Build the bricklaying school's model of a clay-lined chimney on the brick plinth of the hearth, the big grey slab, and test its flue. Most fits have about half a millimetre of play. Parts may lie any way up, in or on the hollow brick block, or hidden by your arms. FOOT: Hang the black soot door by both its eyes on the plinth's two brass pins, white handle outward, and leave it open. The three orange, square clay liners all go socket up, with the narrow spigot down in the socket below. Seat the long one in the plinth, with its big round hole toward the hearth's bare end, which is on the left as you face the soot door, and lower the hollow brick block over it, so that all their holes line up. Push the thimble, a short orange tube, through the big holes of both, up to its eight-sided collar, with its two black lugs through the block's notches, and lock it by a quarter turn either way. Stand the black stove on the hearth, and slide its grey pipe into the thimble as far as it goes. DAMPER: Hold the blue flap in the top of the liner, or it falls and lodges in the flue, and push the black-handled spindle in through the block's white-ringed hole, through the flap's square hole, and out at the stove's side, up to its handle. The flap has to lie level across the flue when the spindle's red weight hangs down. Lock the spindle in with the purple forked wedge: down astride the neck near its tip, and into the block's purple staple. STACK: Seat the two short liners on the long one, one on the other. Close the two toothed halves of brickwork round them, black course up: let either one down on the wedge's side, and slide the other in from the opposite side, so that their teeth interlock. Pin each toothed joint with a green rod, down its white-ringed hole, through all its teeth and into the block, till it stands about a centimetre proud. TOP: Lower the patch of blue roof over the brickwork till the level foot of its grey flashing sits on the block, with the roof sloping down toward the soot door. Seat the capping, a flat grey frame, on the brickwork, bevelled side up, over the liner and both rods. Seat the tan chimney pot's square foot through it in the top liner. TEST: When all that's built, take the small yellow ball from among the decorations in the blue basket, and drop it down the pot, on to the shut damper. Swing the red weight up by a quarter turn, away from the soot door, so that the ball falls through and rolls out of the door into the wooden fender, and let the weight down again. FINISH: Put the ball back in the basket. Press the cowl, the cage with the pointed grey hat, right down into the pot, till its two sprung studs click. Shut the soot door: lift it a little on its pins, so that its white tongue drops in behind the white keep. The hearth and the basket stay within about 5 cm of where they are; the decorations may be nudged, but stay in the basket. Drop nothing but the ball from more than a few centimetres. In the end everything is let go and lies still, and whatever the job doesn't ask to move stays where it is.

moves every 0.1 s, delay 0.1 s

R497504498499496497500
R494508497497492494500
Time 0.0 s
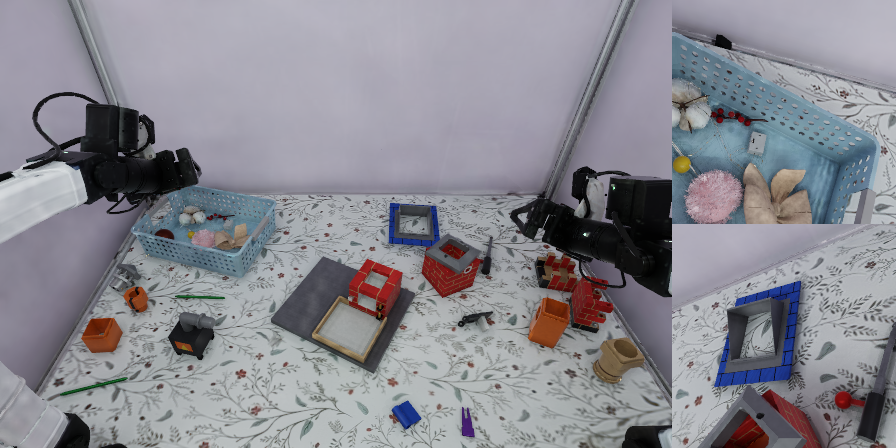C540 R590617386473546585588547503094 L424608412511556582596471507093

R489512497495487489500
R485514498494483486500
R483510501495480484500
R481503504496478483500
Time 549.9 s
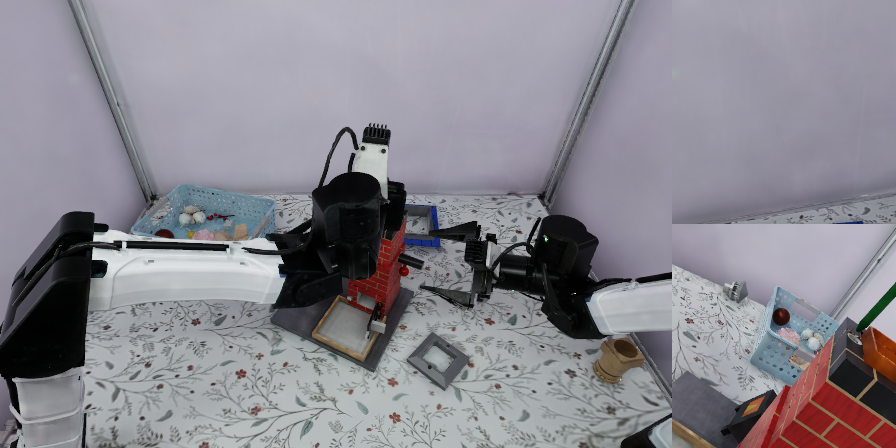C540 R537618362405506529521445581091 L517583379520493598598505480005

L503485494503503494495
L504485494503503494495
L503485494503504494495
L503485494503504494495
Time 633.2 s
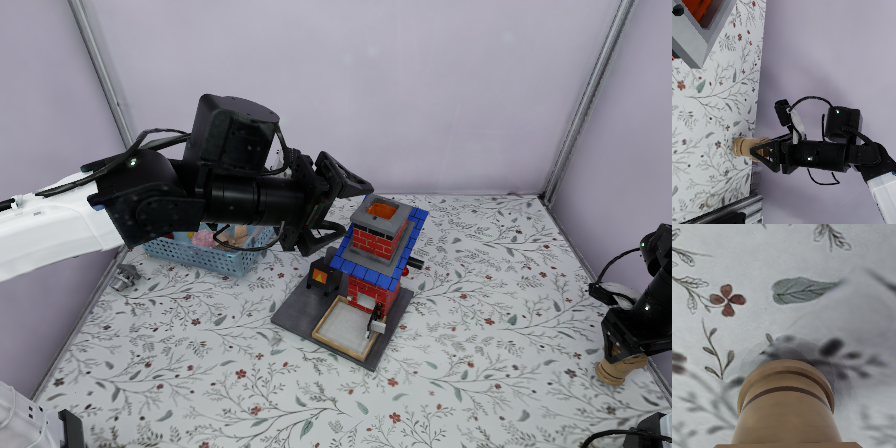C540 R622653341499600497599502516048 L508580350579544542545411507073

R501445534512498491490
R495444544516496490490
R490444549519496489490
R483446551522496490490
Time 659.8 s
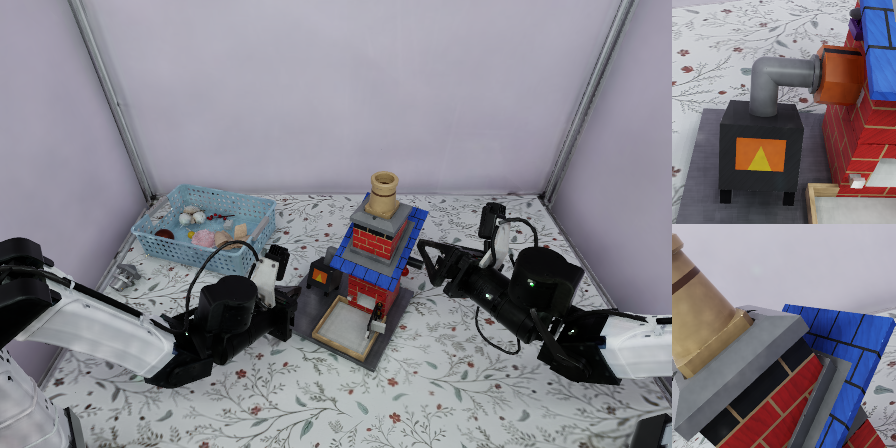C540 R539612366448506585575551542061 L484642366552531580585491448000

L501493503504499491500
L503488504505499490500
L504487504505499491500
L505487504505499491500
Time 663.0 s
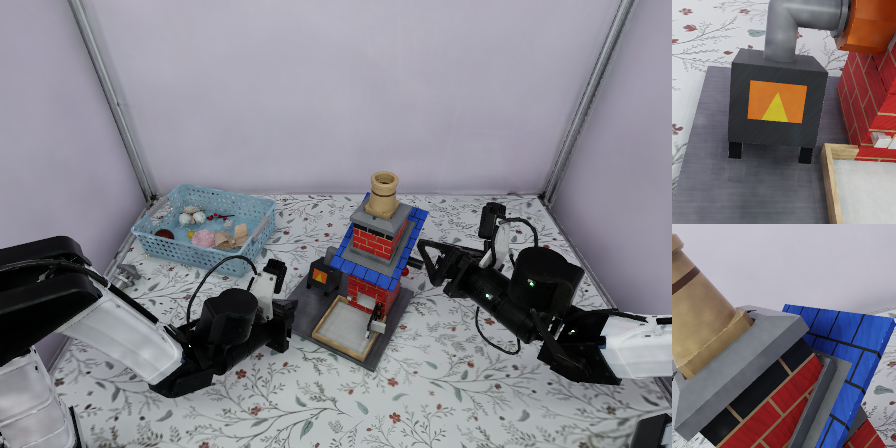C540 R539612366448506585575551542061 L483650367551536578586488450000

L505525514480498510500
L505527513480498510500
L504529513480498510500
L505522516484498508500
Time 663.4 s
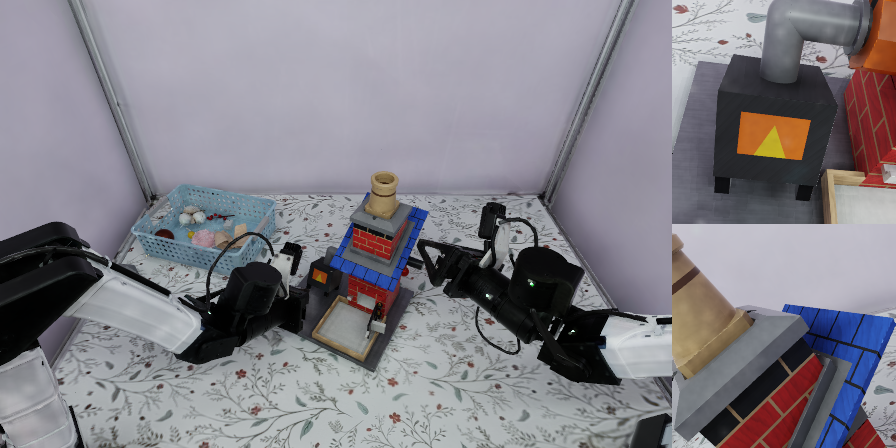C540 R539612366448506585575551542061 L488651374548547574587485453000

L506515518488498505500
L504514514492499504500
L502516510494500503500
L500520506495500503500
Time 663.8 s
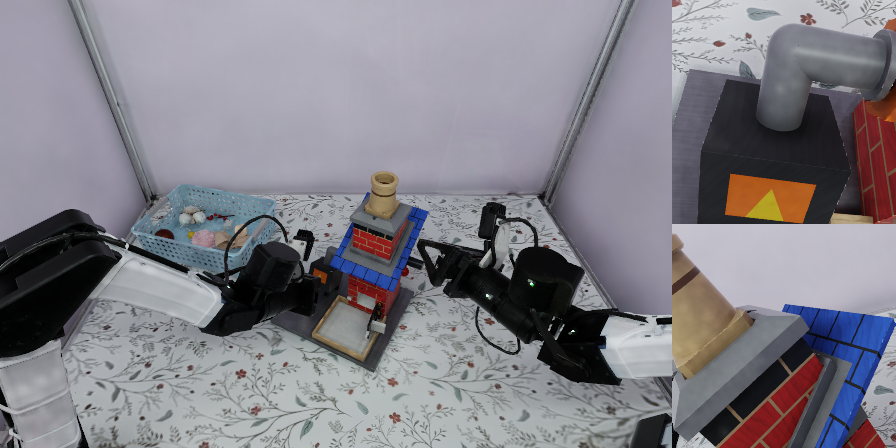C540 R539612366448506585575551542061 L492651380546553571588483456000

L499520505495500503500
L500517505496500503500
L500513505497500502500
L499512505
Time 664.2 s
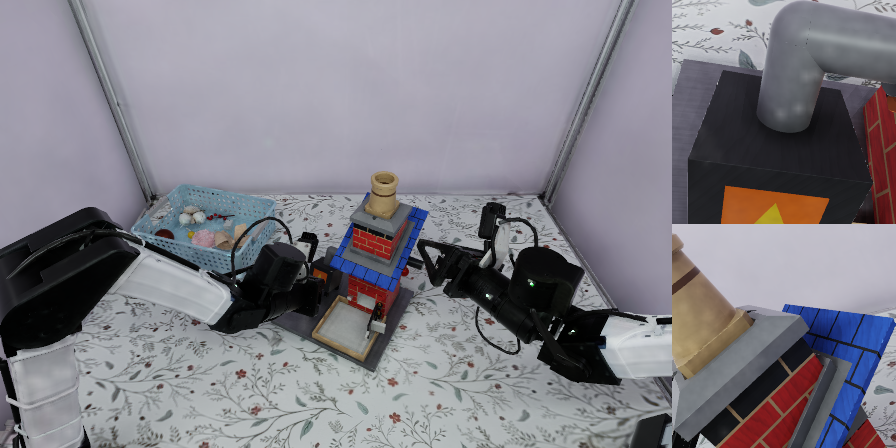C540 R539612366448506585575551542061 L493655382545555570588484456000

L498512504498500502500
L498512505
L499510506
L500509506
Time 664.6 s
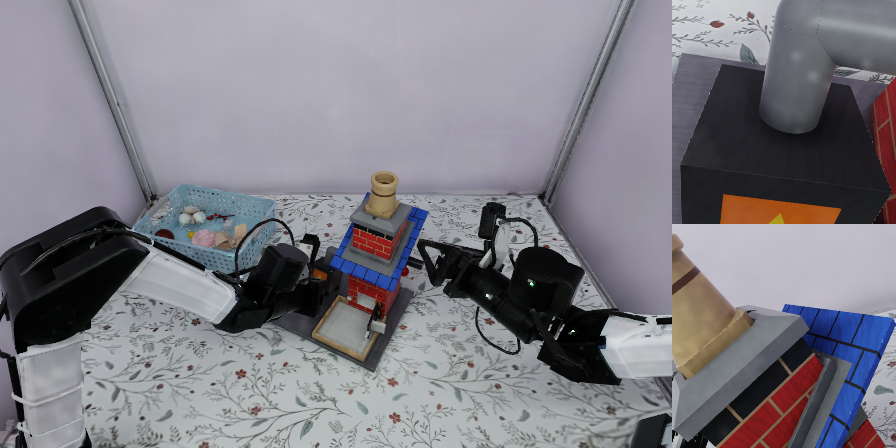C540 R539612366448506585575551542061 L493657383544557570589484457000

L501509506
L501510507
L501511507
L500511507
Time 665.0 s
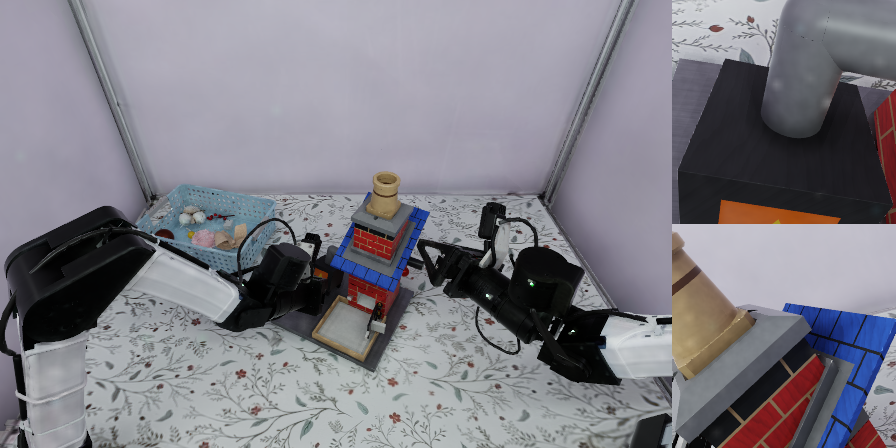C540 R539612366448506585575551542061 L494658384544556570589484457000

L500511507
L500511507
L499511507
L499510507
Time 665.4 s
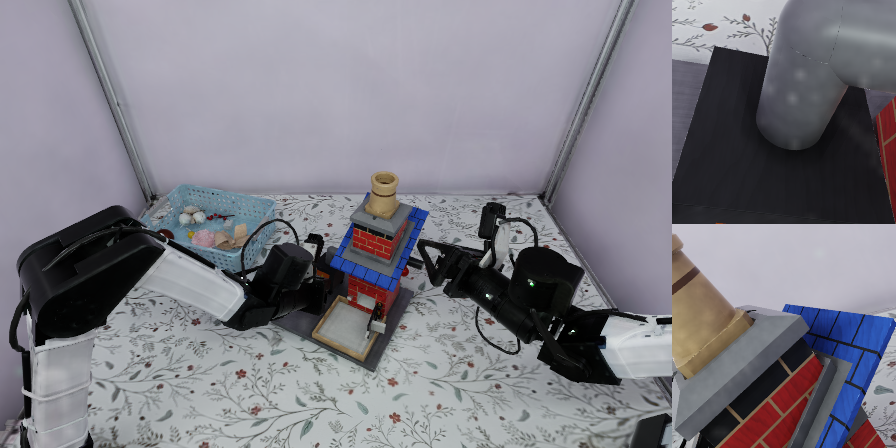C540 R539612366448506585575551542061 L495660386544557569589483457000

L499509507
L499507506
L499506506
L499504504
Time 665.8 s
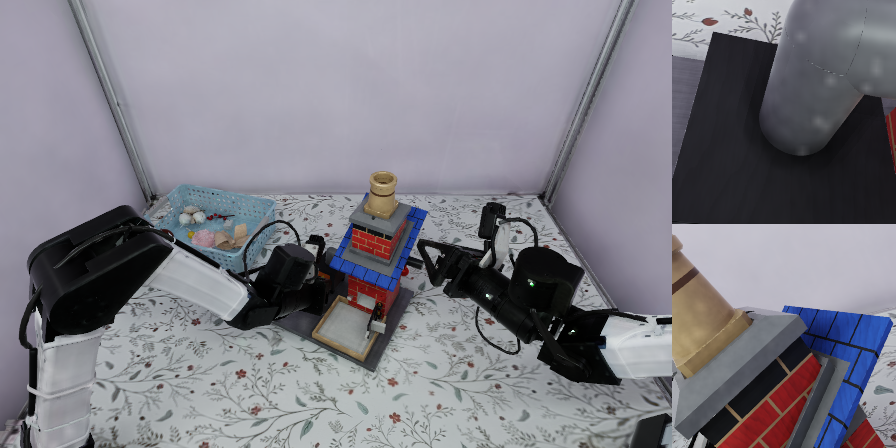C540 R539612366448506585575551542061 L496661387544557569589483457000

L499503504
L498503503
L498503503
L498503502
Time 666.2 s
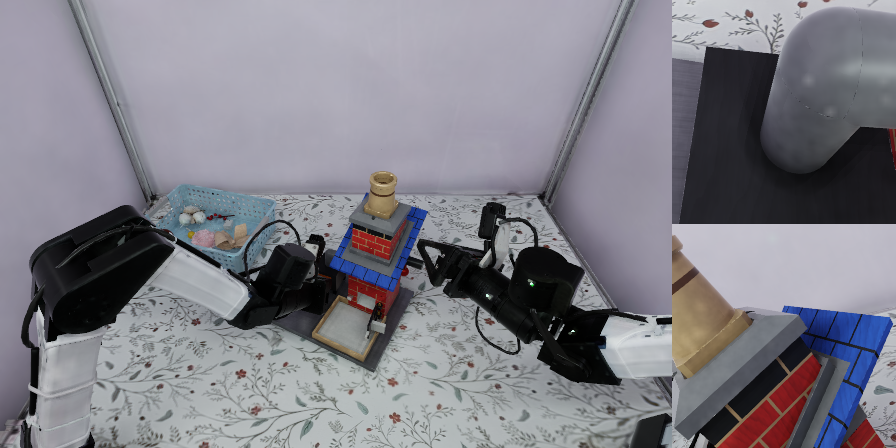C540 R539612366448506585575551542061 L496662387544557569589483457000

L499502501
hold
hold
hold
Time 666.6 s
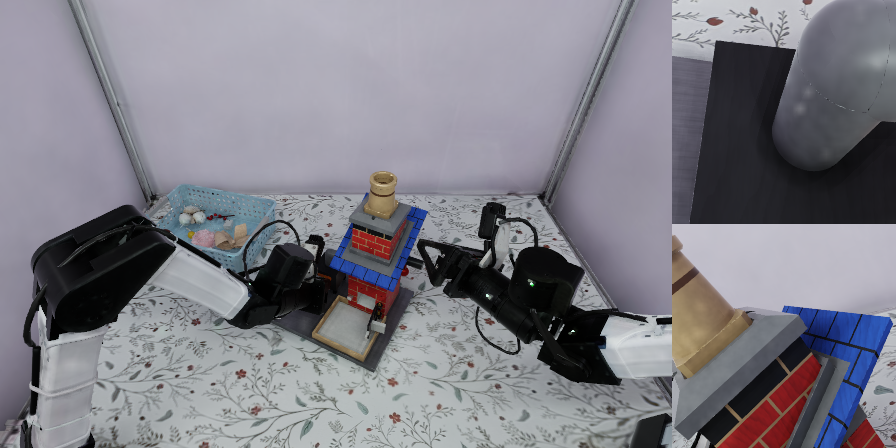C540 R539612366448506585575551542061 L495662388544557569589484457000

L500500501
hold
L501501502
L501502502
L501502502
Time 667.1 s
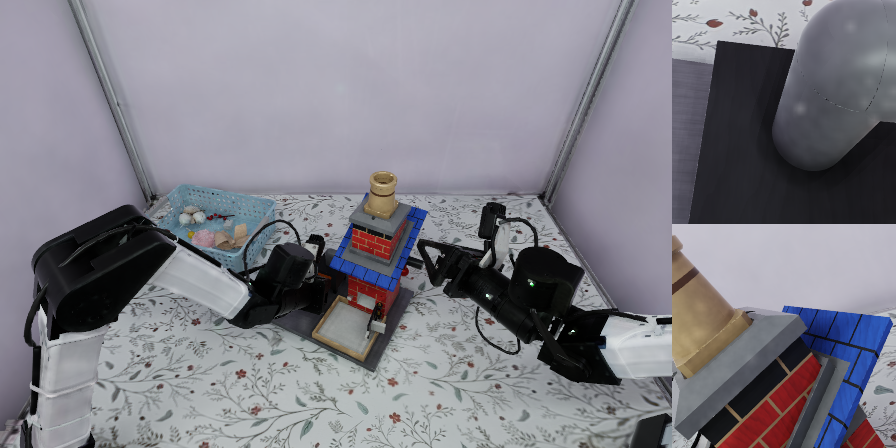C540 R539612366448506585575551542061 L495662388544557569589484457000

L500502501
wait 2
L499499500
L498498498
L497495494500503500500
L497492490501506500500
L496490487503514500500
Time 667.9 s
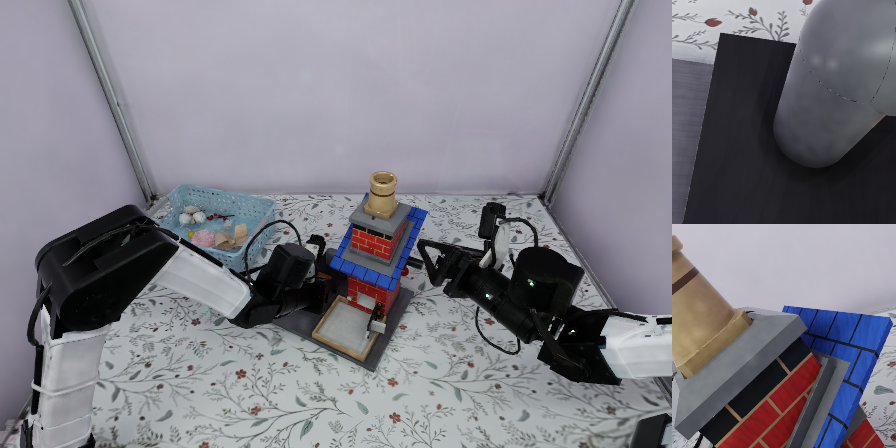C540 R539612366448506585575551542061 L495663388544558569588485456000

L495487485505520500500
L492484489506524500500
L490482493507526500500
L489484494508527500500
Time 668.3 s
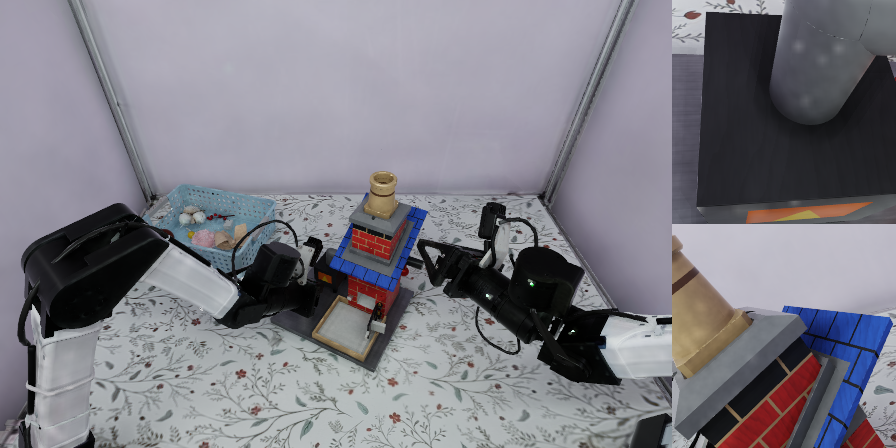C540 R539612366448506585575551542061 L492663387553557562581487443000

L488487492507528500500
L489490491506528500500
L489490491506527500500
L494490494505525500500
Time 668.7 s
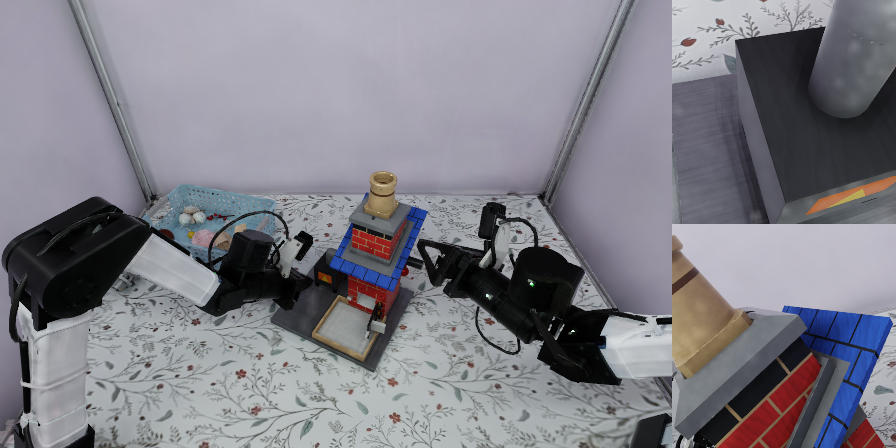C540 R539612366448506585575551542061 L487661389565554553567491427000

L499491496504524501500
L507492499503523501500
L510495501503523501500
L509504500500523502500
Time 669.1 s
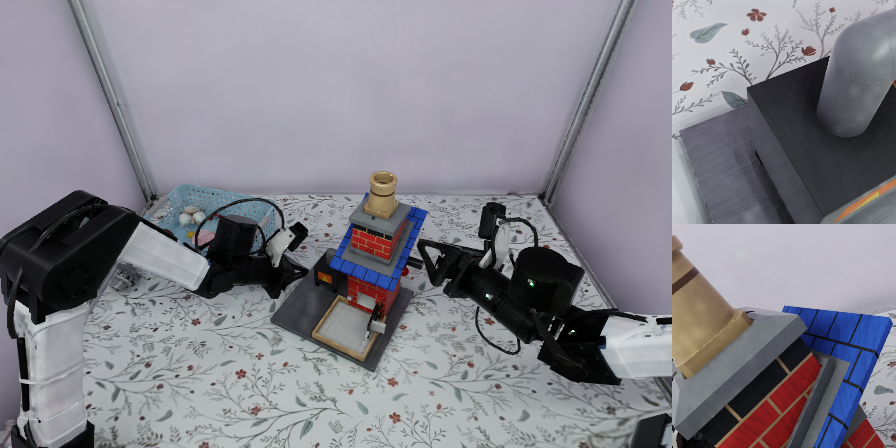C540 R539612366448506585575551542061 L485656393575549544552497415000

L507511497498522503500
L506510498497519503500
L505507497497516502500
L504505495497512501500
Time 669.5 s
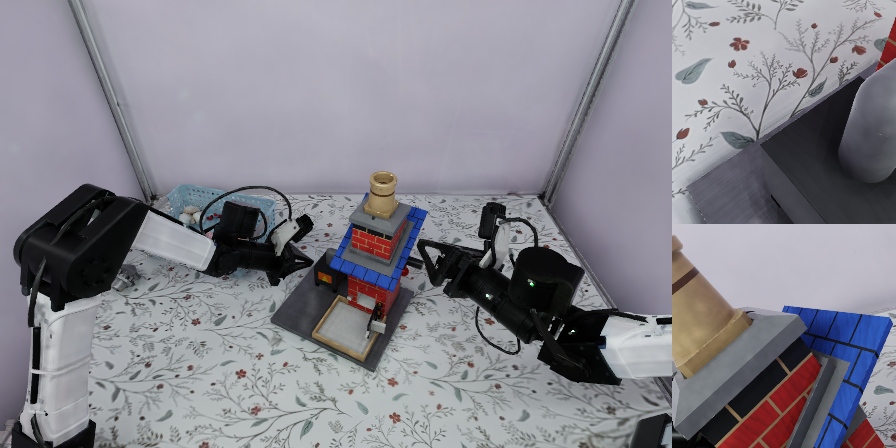C540 R539612366448506585575551542061 L487656399580549534538502407000

L503505494496510501500
L502507491495507501500
L502506493495506501500
L501505493495504500500
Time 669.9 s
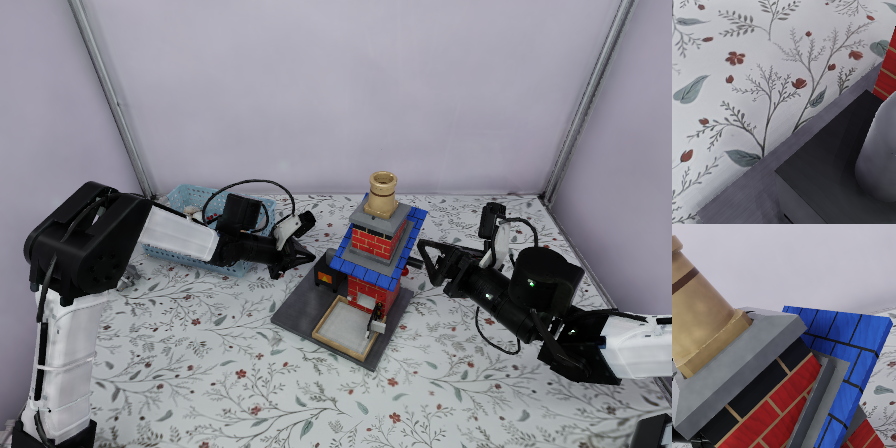C540 R539612366448506585575551542061 L488655401582548530531505405000

L501504496496504500500
L501503497496503500500
L501504495496503500500
L501505493495503500500
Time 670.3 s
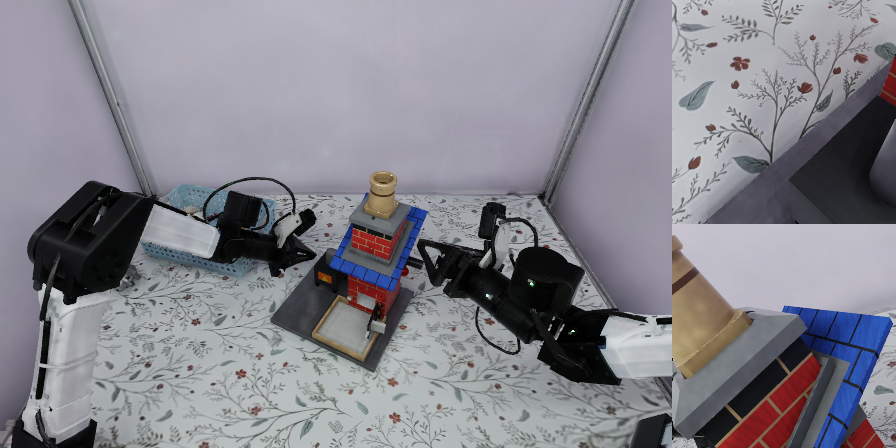C540 R539612366448506585575551542061 L489655403583548529530506405000

L501506490494503500500
L501506490494503500500
L501506490494503500500
L500506490495502500500
L500505492495502500500
